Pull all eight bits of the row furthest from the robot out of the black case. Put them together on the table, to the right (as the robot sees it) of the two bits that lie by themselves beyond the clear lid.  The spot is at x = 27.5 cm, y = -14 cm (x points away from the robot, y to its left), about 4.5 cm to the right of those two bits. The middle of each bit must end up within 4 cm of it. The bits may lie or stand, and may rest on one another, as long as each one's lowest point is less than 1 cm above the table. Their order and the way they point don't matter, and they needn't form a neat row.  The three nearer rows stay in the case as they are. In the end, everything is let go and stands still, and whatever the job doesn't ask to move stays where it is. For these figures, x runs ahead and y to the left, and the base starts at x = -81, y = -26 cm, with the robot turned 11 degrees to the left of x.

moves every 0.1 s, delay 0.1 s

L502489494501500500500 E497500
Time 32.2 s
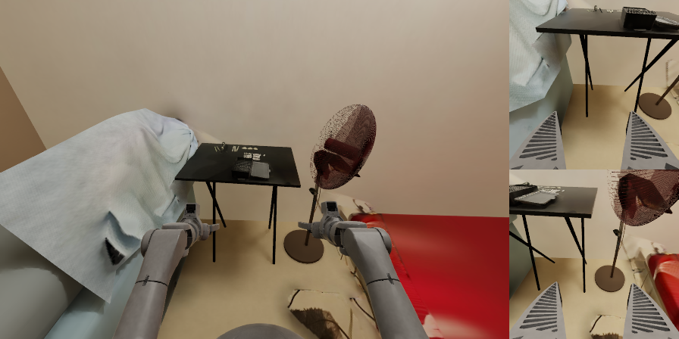C530 R564658407498564577600504499119e552600259 L446659406499564577600500502118e438600259 E500530

L505478488503501500500
L508467479504501500500
L509461474504501500500
L510458472505502500500
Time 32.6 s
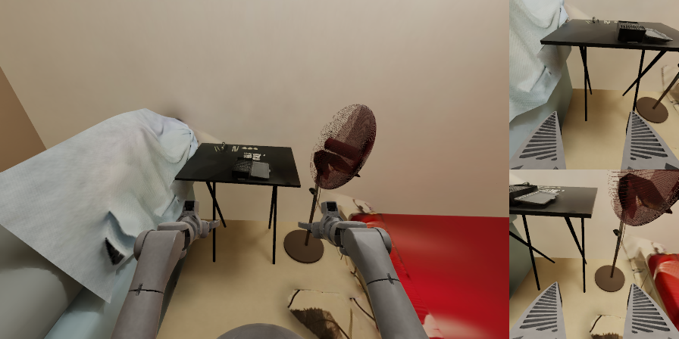C530 R564658407498564577600504499119e552600259 L448648402500560580600499501118e438601253 E500530

L509458472505502500500
L507465474504501500500
L506471478503501500500
L504481485
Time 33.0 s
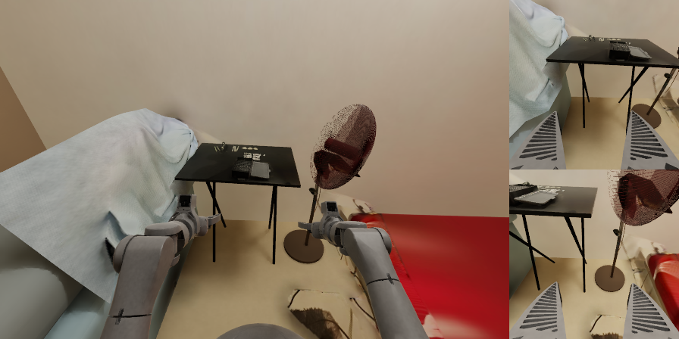C530 R564659407498564577600504499119e552600259 L452630392502554584600499498118e439602243 E500530

L503487489501500500500
L501494494
L500499497
L499502498
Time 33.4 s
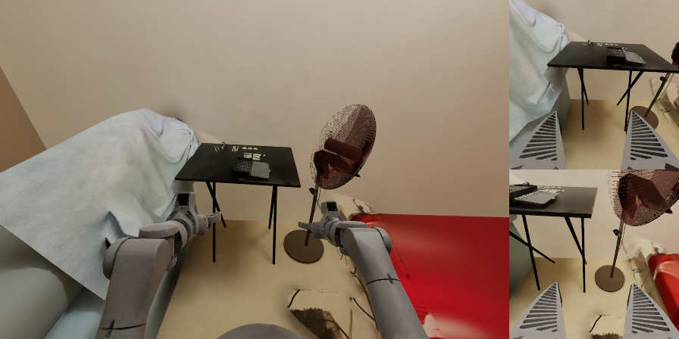C530 R564658407498564577600504499119e552600259 L453627389502553585600499498118e439602241 E500530

L499501498
L499501498
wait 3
R495497502498497498460
R490495504497493497460
R492494505497494497460
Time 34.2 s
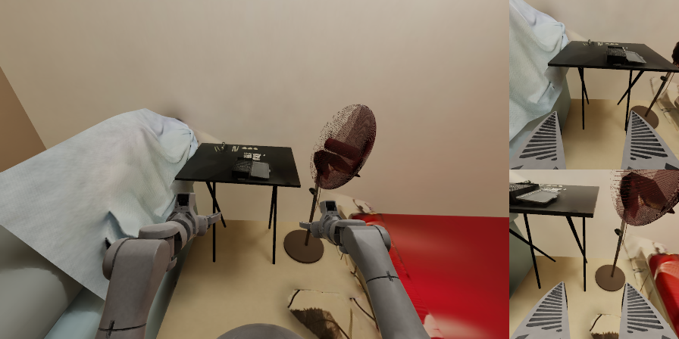C530 R562658407496565576600503502087e553599261 L452627389502553585600499498118e439602240 E500530

R495494504496494496460
R490493504496492496460
R490491505496491495468
R492492504496492495484
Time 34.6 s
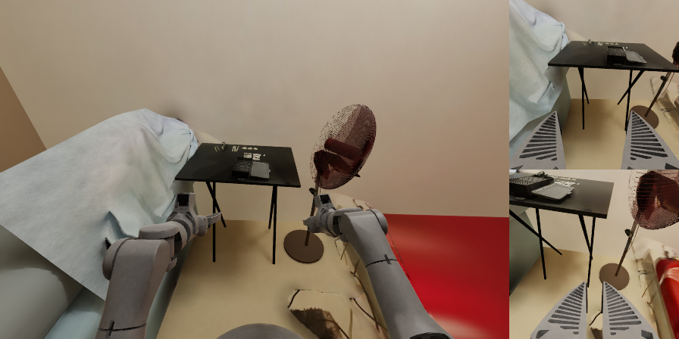C530 R557655409491570571599499514016e557598267 L452627389502553585600499498118e439602240 E500530

R492492504496492495493
R492492503496492495500
R492491503495492495500
R493492503496493495500
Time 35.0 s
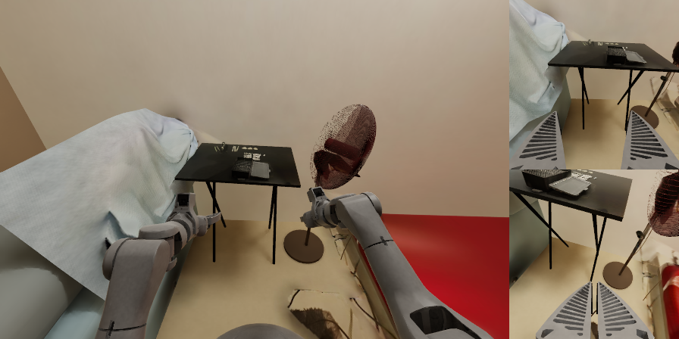C530 R552653410487574566597495524007e562595274 L452627389502553585600499498118e439602240 E500530

R488489503495490494500
R482487501492486493500
R483482501492484492500
R485480501493484491500
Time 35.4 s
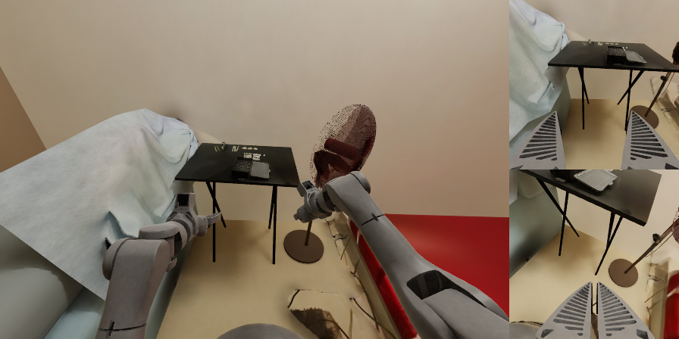C530 R543649409482582554589490545007e568589285 L452627389502553585600499498118e439602240 E500530

R489483500494488493500
R493485501495492495500
R492488499496493496500
R493490498496493495500
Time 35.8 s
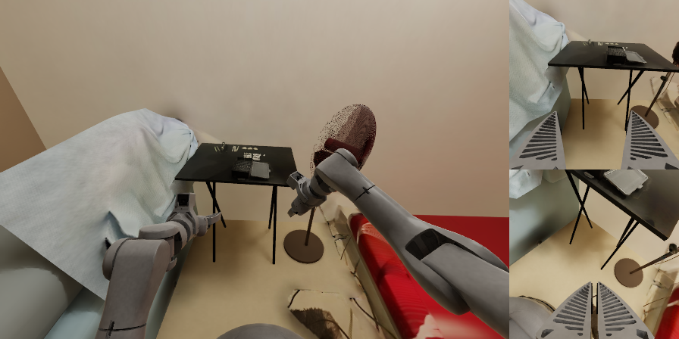C530 R537646408480587545581488558007e573580295 L452627389502553585600499498118e439602240 E500530

R495489498497494495500
R498486501497494495500
R498486501497493495500
R492487499497493496500
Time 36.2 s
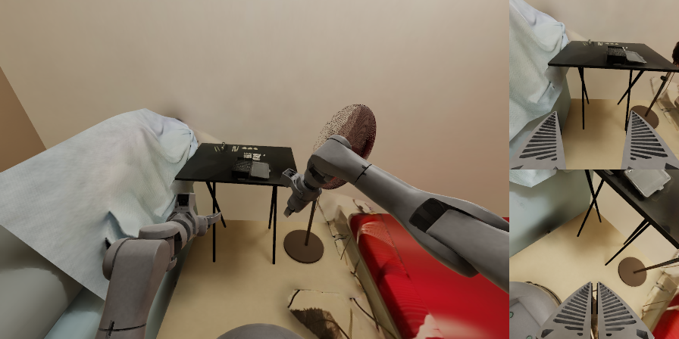C530 R534643406482591538573487567007e578571302 L452627389502553585600499498118e439602240 E500530

R493491500499495498500
R491492498498495498500
R489494493496493497500
R487490495497492497500
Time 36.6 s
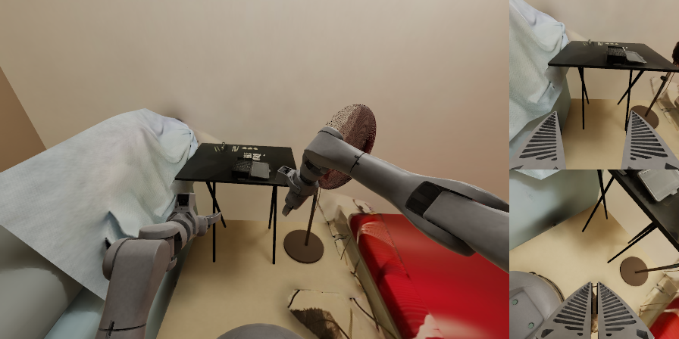C530 R531641404483593532567487573007e578565307 L452627389502553585600499498118e439602240 E500530

R487488496497492497500
R490491497498495498500e499481511
R490490498498495498500
R491490496498494497500
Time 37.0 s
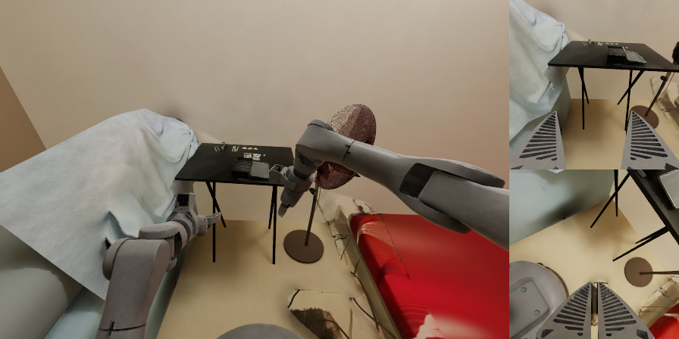C530 R527639401484595526559488580007e577558311 L452627389502553585600499498118e439602240 E500530

R488489495497493497500
R487491493497492497500
R490491496498493497500
R490491496498494497500
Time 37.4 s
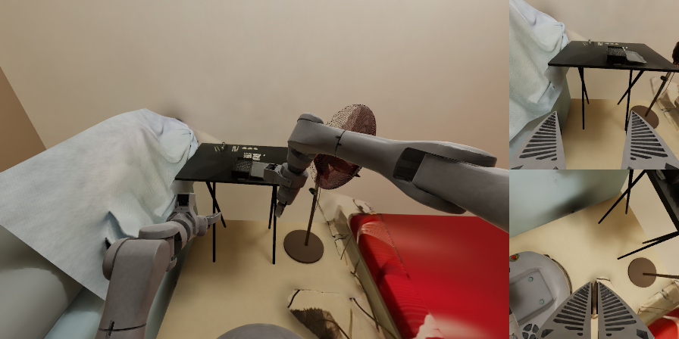C530 R523636397486597519550491586007e574551315 L452627389502553585600499498118e439602240 E500530

R490492494498494497500
R488491493498493497500e494481507
R489492492498492497500e494479507
R488489495498493498500
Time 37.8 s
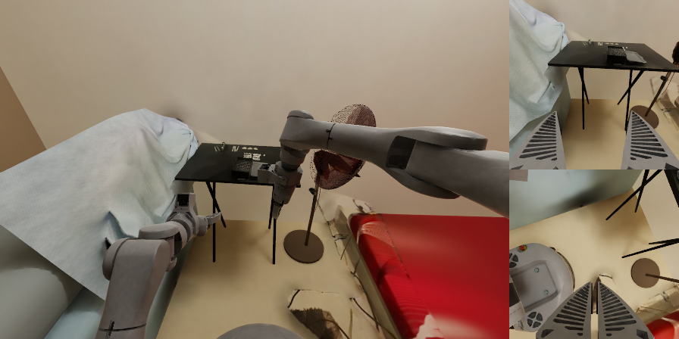C530 R520635394489598514543492590007e572546317 L452627389502553585600499498118e439602240 E500530

R488491492497493498500
R488493490497493497500
R490493492498494497500
R491493493498495498500
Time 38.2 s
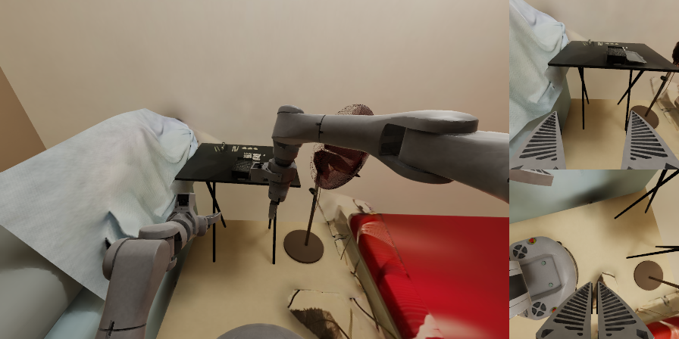C530 R516632390492599509535495594007e568540319 L452627389502553585600499498118e439602240 E500530

R492494493498495498500
R493495494499495498500
R494496495499495498500
R495497495499496498500e493488502
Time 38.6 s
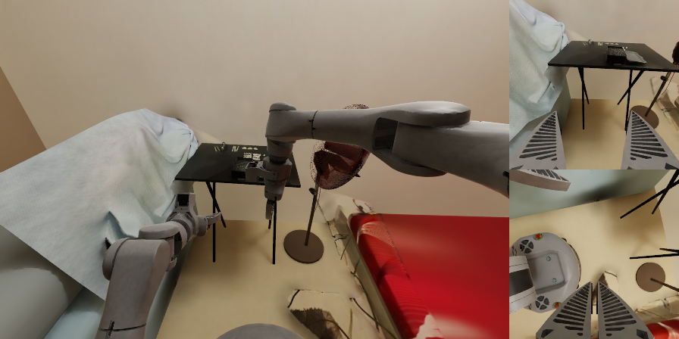C530 R513630387494600505529497596007e566537320 L452627389502553585600499498118e439602240 E500530

R495497496499497498500e493488502
R494495498499497499500
R494497495499497499500
R495498494499497499500
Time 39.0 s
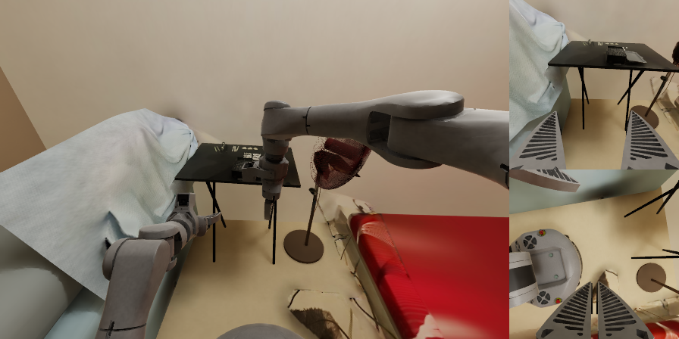C530 R511629385496600503525498597007e563534320 L452627389502553585600499498118e439602240 E500530

R496499494499497499500
R497499495
R497499496499498499500
R497499496498498499500e494490501
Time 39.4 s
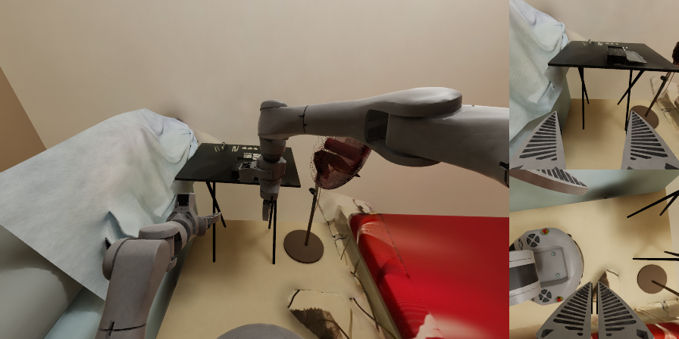C530 R510628383497600502522499597007e562533321 L452627389502553585600499498118e439602240 E500530

R497498497499497499500e494489501
R495495499500497499500
R496498496
R496499495499498499500
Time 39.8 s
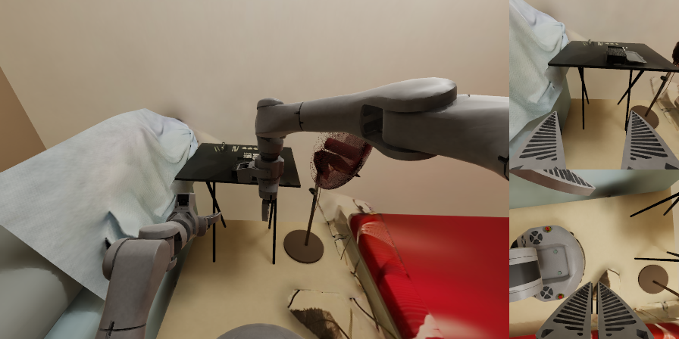C530 R509628382498600500520500598007e560530321 L452627389502553585600499498118e439602240 E500530

R497499495499497499500
R497499496
R499500498
Re497494500
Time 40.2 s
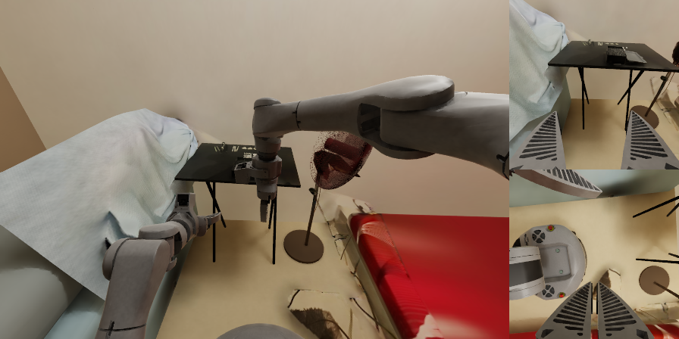C530 R508627381499600499518501598007e560529321 L452627389502553585600499498118e439602240 E500530

Re497494500
R498498502
hold
hold
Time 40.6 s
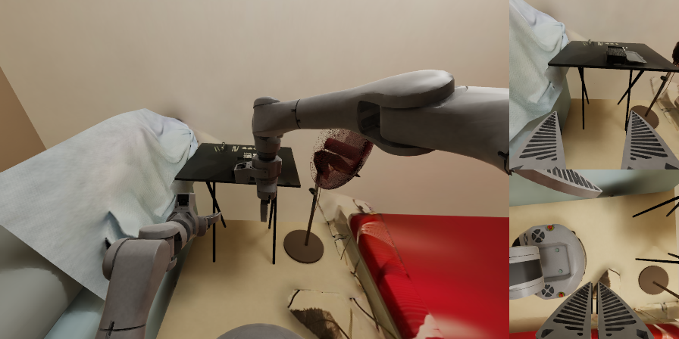C530 R508627381499600500517500598007e559528321 L452627389502553585600499498118e439602240 E500530

R500501498
R500501498
R500501498 B505501500
R500501498 B510503500
B514504500
B518505500
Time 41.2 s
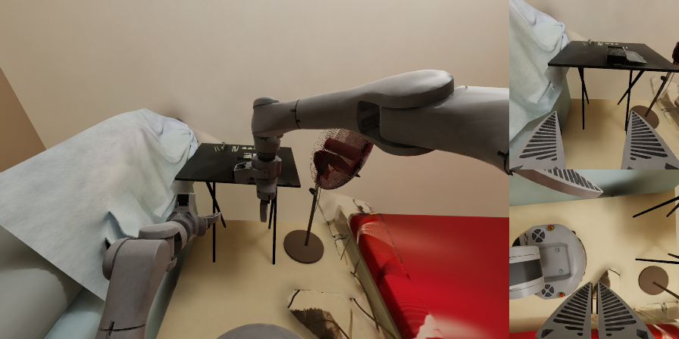C530 R508627381499600500517501599007e559528322 L452627389502553585600499498118e439602241 E500530

B520507500
B521507500
B521508500
B521508500
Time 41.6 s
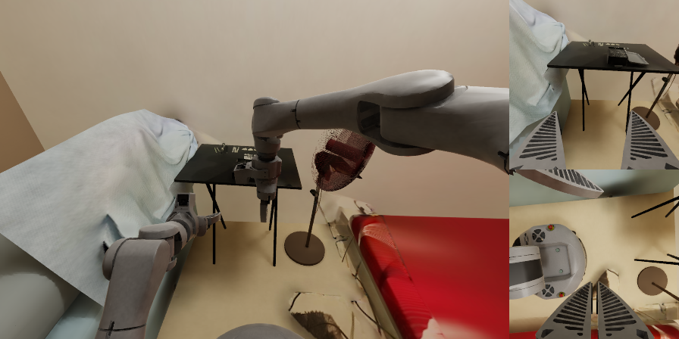C530 R508629382499600499517501599007e560529322 L453629390502553585600499499118e440604241 E500530

B521508500
B521508500
B521508500
B521508500
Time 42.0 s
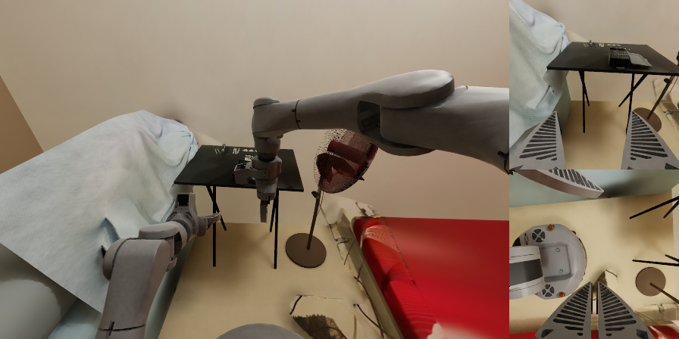C530 R508629384499600499516501599007e560529325 L453629392501553585600499499118e441604243 E500530

B521508500
B521508500
B521508500
B521508500
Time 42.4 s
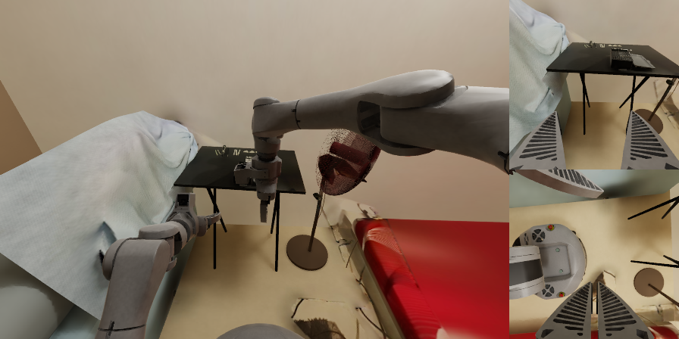C530 R502628384499600499516501599007e554528324 L447627392502553585600499499118e434602243 E500530

B521508500
B521508500
B521507500
B521507500
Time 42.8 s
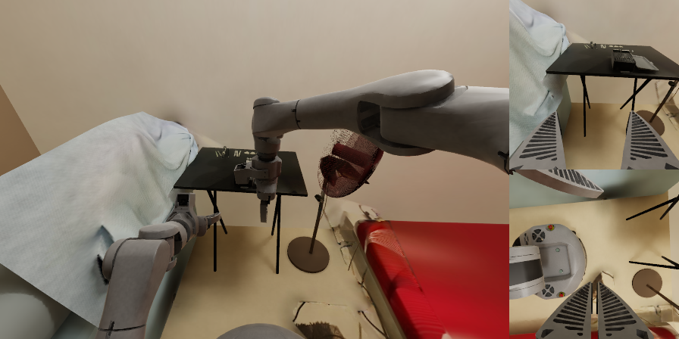C530 R509628385499600499516501599007e561528326 L453628393501553585600499499118e441603245 E500530

B521507500
B521508500
B521508500
B521508500
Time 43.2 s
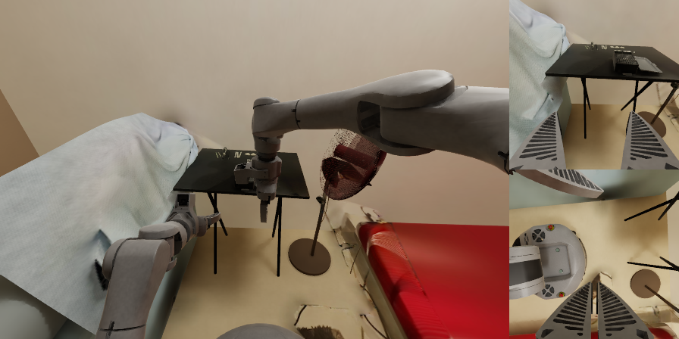C530 R508631386499600499516501599007e560531327 L453631393501553585600499499118e441606245 E500530

B521508500
B521508500
B521508500
B521508500
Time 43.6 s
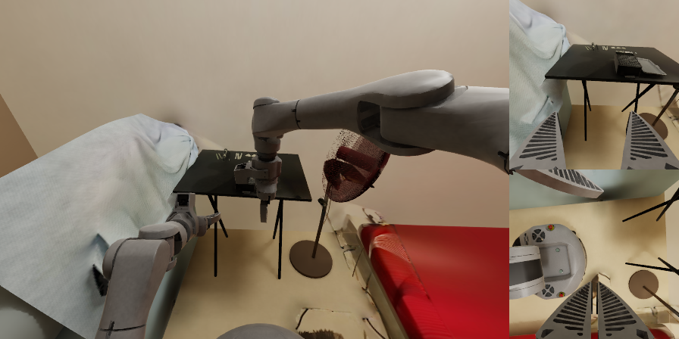C530 R506628382499600499516501599007e558529322 L450628389501553585600499499118e438603241 E500530

B521508500
B521508500
B521508500
B521508500
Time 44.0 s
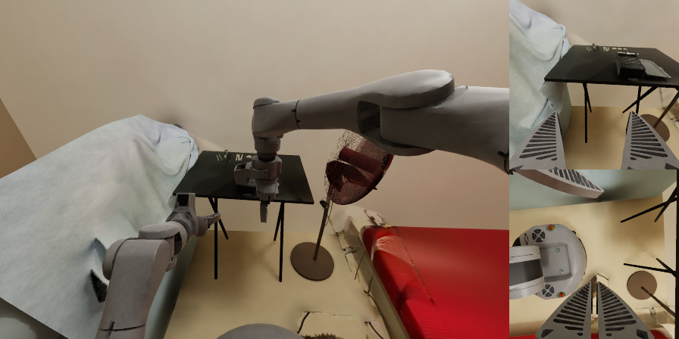C530 R507628386499600499516501599007e559528327 L452628393501553585600499499118e440603245 E500530

B521508500
B521508500
B521508500
B521508500
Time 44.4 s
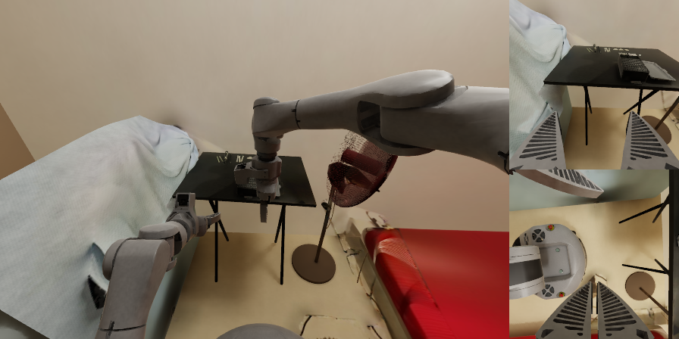C530 R512631384499600499517501599007e563531324 L456630392502553585600499498118e443605244 E500530

B521508500
B521507500
B521507500
B521507500
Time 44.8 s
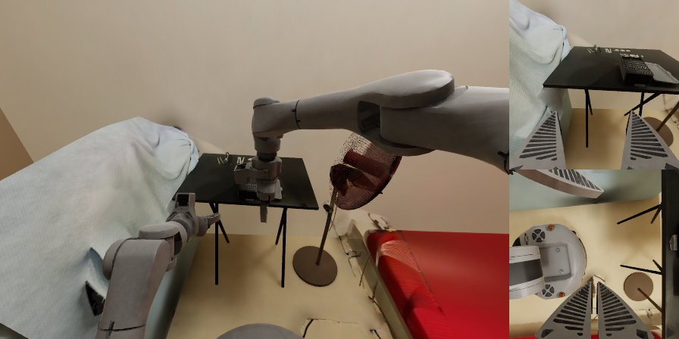C531 R506631385499600499516501599007e559531326 L451630392501553585600499499118e439606244 E500530

B521508500
B522508500
B522508500
B522508500
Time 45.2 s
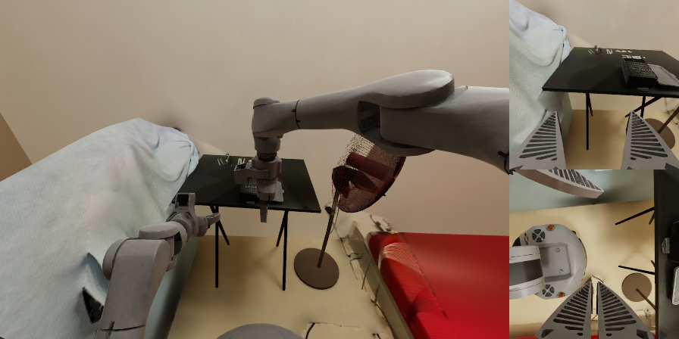C531 R509631384499600499517501598007e560531325 L453630393502553585600499498118e439606245 E500530

B521508500
B521508500
B521508500
B521508500
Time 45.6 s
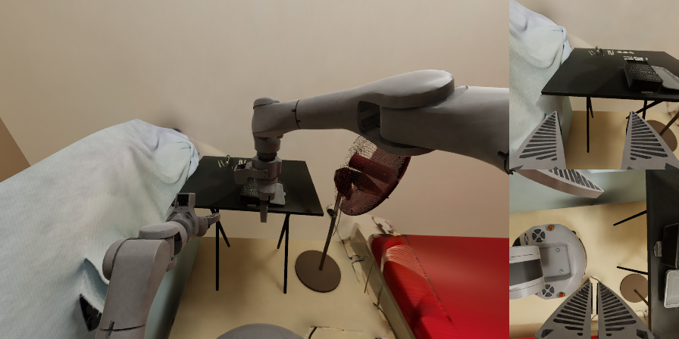C530 R508632384499600499517501599007e560533325 L452632392502553585600499499118e440607244 E500530

B521508500
B521508500
B521508500
B521508500
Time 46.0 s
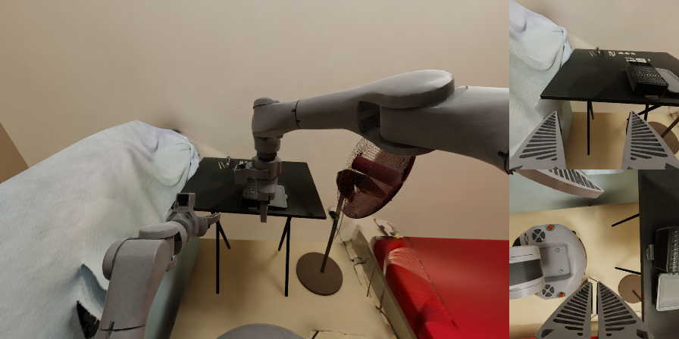C531 R507633383499600499516501599007e559533324 L451633391501553585600499499118e439608243 E500530

B521508500
B521508500
B521508500
B521507500
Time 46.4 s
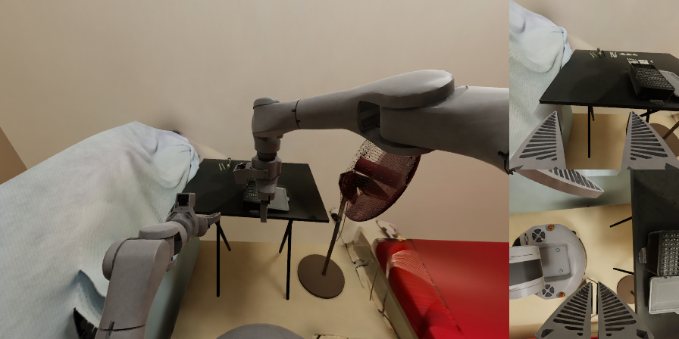C530 R509629385499600499516501599007e561529326 L454629393501553585600499499118e441604244 E500530

B521507500
B521507500
B521508500
B521508500
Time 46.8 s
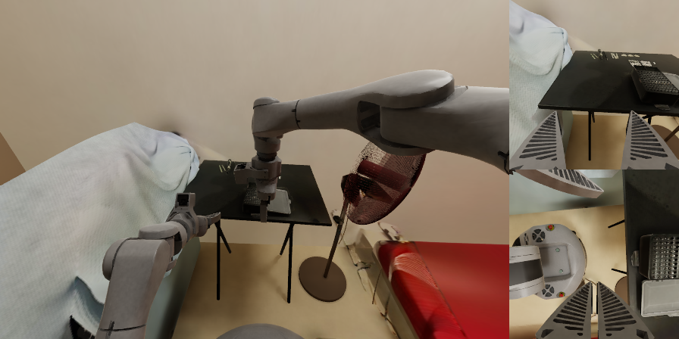C529 R509629388499600499516501599007e560529329 L453628396501553585600499499118e440604248 E500530

B521508500
B521508500
B521508500
B521508500
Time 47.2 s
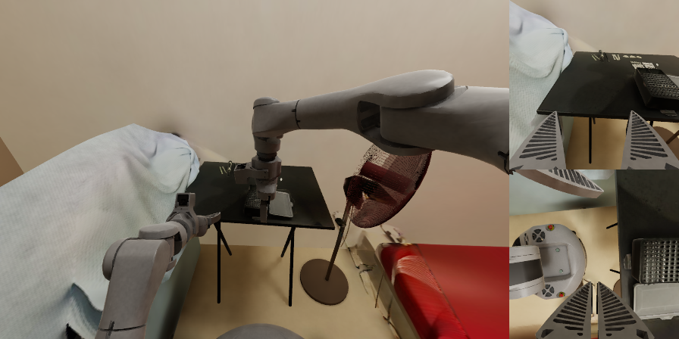C530 R509631386499600499516501599007e561532326 L453631393501553585600499499118e441606245 E500530

B521508500
B521508500
B521508500
B521508500
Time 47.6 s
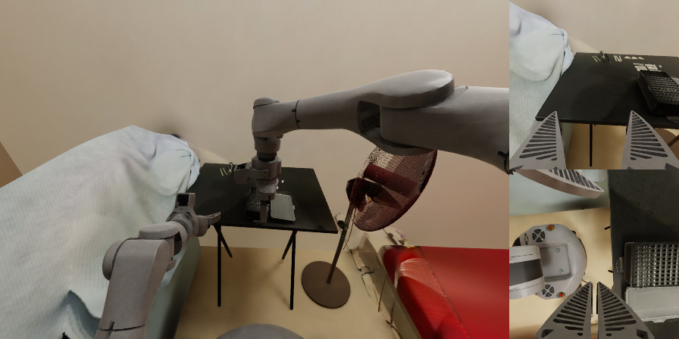C531 R507631386499600499517501599007e558531327 L451630394502553585600499498118e438606246 E500530

B521508500
B521508500
B521508500
B521508500
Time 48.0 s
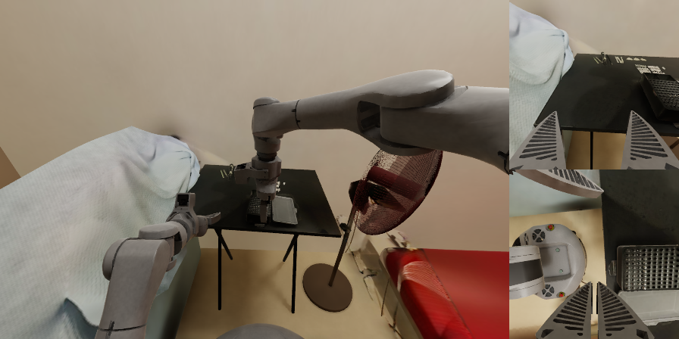C531 R507631382499600499517501599007e559531323 L451631391502553585600499499118e439606242 E500530

B521508500
B521507500
B521507500
B521507500
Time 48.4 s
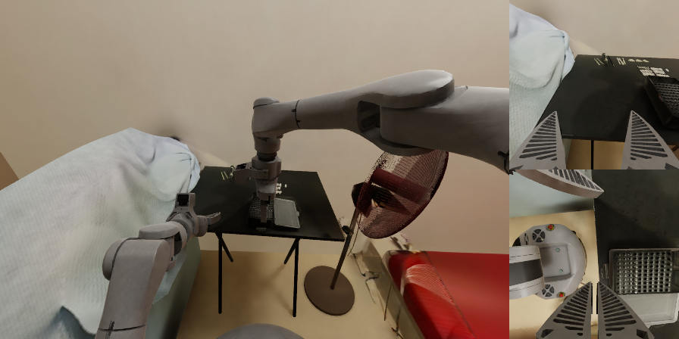C530 R507630387499600499516501599007e559531328 L451630395501553585600499499118e439605246 E500530

B521508500
B522508500
B522508500
B522508500
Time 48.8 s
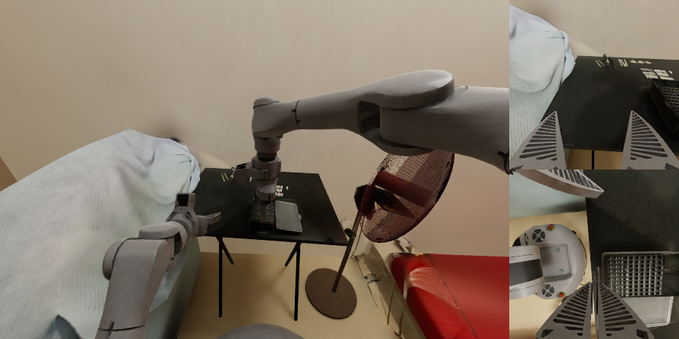C530 R508633388499600499516501599007e560533329 L453632396501553585600499499118e440607248 E500530

B521508500
B521508500
B521508500
B521508500
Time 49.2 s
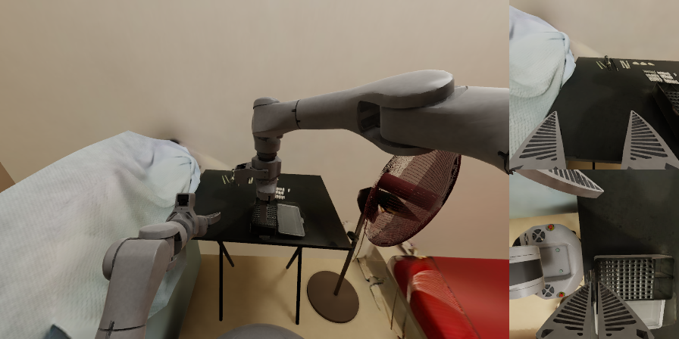C530 R506629384499600499516501599007e558529325 L450628392501553585600499499118e438603243 E500530

B521508500
B521508500
B521508500
B521508500
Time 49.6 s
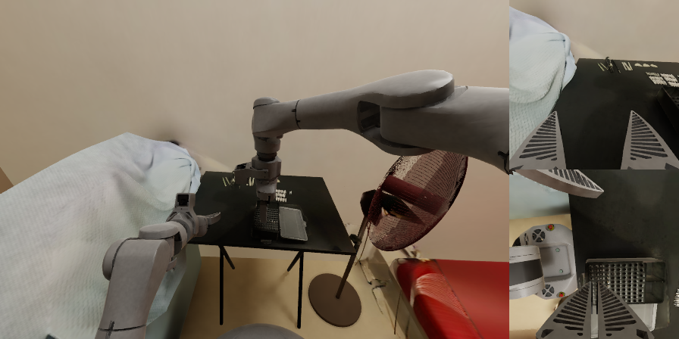C530 R509630384499600499516501599007e561530325 L453630392501553585600499499118e442605244 E500530

B521508500
B521508500
B521508500
B521508500
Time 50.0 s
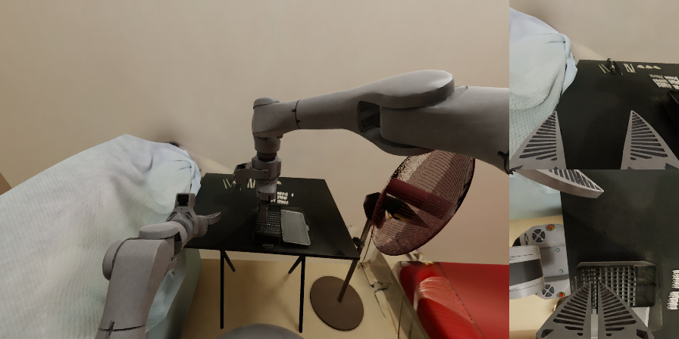C531 R506633385499600499517501599007e558533325 L451633393502553585600499499118e438608244 E500530

B516506500
B512505500
B507503500
hold
